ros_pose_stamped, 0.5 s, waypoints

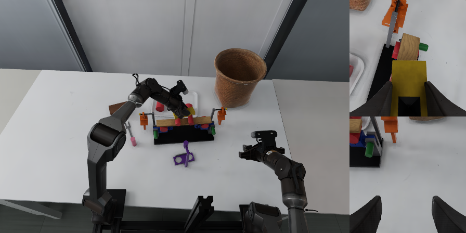R 230 -273 202, 66 13 -74, 18 -98 -2, 57. L 392 -8 194, 6 -70 -71, -92 -31 24, 36. Camera -141 24 937, 56 2 -83, 6 -100 2
right_pose: {position: {x: 0.2302, y: -0.2732, z: 0.2015}, orientation: {x: -0.930, y: -0.081, z: -0.356, w: 0.041}}
right_gripper: {position: 0.0572}
left_pose: {position: {x: 0.3920, y: -0.0081, z: 0.1943}, orientation: {x: 0.776, y: -0.503, z: 0.231, w: 0.302}}
left_gripper: {position: 0.0359}

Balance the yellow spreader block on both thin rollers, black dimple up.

right_pose: {position: {x: 0.2262, y: -0.2767, z: 0.1972}, orientation: {x: -0.931, y: -0.084, z: -0.353, w: 0.040}}
left_pose: {position: {x: 0.3883, y: -0.0122, z: 0.1878}, orientation: {x: 0.729, y: -0.591, z: 0.254, w: 0.235}}
left_gripper: {position: 0.0000}
